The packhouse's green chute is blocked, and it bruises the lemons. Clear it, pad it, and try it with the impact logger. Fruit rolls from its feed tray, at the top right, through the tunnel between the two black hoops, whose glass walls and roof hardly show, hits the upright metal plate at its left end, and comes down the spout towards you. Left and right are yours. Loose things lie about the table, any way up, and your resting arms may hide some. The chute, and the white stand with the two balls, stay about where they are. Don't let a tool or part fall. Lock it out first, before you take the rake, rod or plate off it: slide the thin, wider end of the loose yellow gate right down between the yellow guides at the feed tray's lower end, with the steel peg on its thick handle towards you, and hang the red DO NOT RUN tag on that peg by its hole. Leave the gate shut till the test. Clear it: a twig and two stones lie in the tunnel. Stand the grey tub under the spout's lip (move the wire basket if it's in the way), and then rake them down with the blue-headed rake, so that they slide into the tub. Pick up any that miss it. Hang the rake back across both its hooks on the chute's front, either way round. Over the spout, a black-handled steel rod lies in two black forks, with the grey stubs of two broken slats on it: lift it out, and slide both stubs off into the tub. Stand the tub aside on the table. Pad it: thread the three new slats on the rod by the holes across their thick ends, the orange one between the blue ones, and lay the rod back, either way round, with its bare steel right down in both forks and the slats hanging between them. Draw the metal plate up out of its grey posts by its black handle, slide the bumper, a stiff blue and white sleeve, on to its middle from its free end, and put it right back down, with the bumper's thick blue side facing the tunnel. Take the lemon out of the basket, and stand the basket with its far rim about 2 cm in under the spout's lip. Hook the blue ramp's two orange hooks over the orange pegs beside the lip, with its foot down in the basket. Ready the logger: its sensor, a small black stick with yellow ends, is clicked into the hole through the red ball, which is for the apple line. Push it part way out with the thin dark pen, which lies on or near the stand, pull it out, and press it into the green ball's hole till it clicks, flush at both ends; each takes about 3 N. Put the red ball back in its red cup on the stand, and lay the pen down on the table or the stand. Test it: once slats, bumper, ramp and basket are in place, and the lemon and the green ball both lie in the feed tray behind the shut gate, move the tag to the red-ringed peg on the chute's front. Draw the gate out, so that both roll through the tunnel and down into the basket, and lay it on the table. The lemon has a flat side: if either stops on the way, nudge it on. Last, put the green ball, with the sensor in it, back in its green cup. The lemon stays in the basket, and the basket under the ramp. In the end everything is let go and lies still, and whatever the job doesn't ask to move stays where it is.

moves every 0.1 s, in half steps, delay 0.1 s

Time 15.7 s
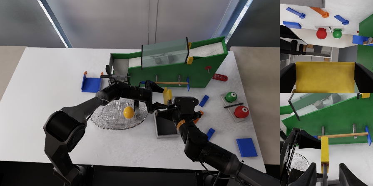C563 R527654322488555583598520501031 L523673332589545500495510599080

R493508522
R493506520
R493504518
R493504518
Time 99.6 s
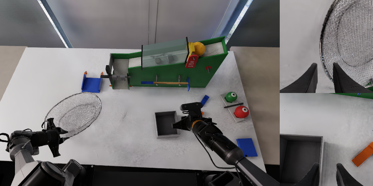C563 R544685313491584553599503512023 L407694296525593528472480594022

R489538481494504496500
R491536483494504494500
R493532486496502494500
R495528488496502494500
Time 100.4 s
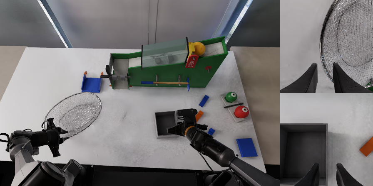C563 R541692309494586550600503506023 L407694296525593528472480594022

R504520492496500494500
R506516496498498494500
R508514498498498494500
R508512498498498494500
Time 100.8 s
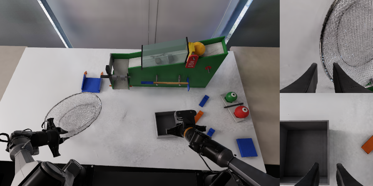C563 R541693308495587549600503506023 L407694296525593528472480594022

R506512498498498494500
R506512500498498494500
R506510500
R504506500
hold
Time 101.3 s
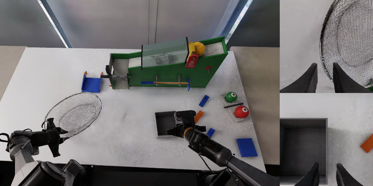C563 R541694308496587548600501506023 L407694296525593528472480594022

hold
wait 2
R497524516
R498542528
R496542530
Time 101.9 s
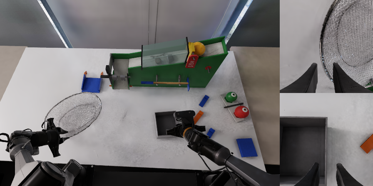C563 R541698309497588548600499507023 L407694296525593528472480594022

R496536530
R496532528504502504500
R497530524
R497524520
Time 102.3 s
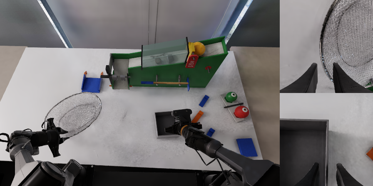C563 R540704313497587549600499508023 L407694296525593528472480594022

R499516516
R501514514
R501512512
R501514512
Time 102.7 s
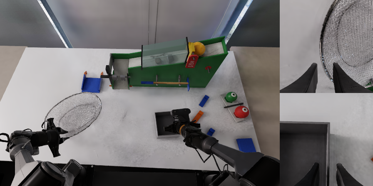C563 R540708316496587549600500508023 L407694296525593528472480594022

R501512512
R501512512
R501508510
R500504508
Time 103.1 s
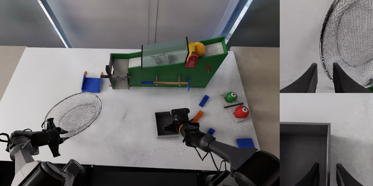C563 R540710317496587549600500508023 L407694296525593528472480594022

R502500506
R502498504
R502496504
R502496504500502502477
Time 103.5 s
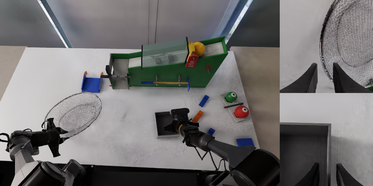C563 R540710317496587549600500508016 L407694296525593528472480594022

R502498504500502502477
R500498502500502502492
hold
hold
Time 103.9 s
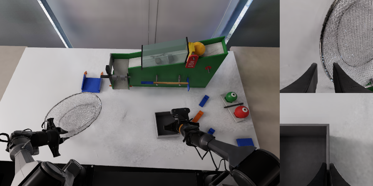C563 R540710317496587549600501506003 L407694296525593528472480594022

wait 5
R485470513
R473444526504500498498
R454444541
R439454550506504498498
R431468556506504498498
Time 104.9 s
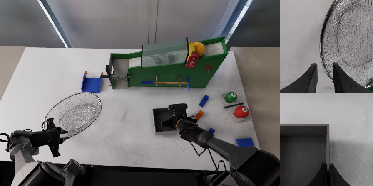C563 R533703324498586550600499506003 L407694296525593528472480594022

R450484539
R448490535
R440490536502506498498
R426488542502506498498
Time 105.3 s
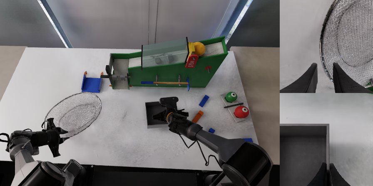C563 R525702330499586551600498505003 L407694296525593528472480594022

R444488531
R441490524
R431494522500504498498
R419494525
